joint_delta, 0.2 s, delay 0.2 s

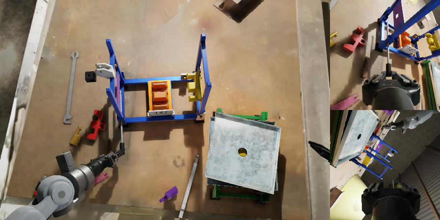R joints -6 1 -74 83 -68 9 79, 385 -351 263, 44 89 5, -53 22 82, 27. L joints -64 27 140 -124 -105 18 -16, 360 228 72, 58 -43 -69, 13 -79 60, 16. Camera 156 56 1149, 32 3 -95, 8 -100 0

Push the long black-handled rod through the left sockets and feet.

R500500500500500500500499 L441487535525481509494484
